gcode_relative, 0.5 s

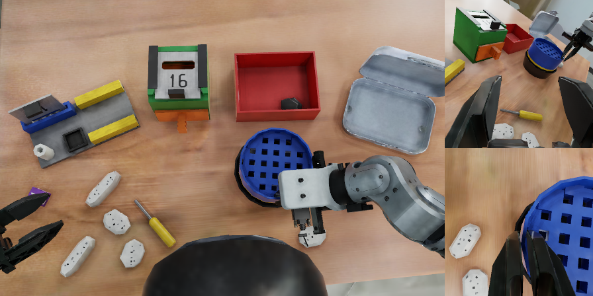R 181 -79 95, -2 64 -77, 100 4 0, 5. L 166 248 176, 53 -83 -16, -74 -54 40, 50. Camera 113 16 689, 25 -1 -97, -4 -100 0

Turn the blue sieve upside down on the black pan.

T1 G91 G1 X1.4 Y0.5 Z-8.2 A0.0 B0.0 C0.0 S0.0
T2 G91 G1 X0.0 Y0.0 Z0.0 A0.0 B0.0 C0.0 S49.7
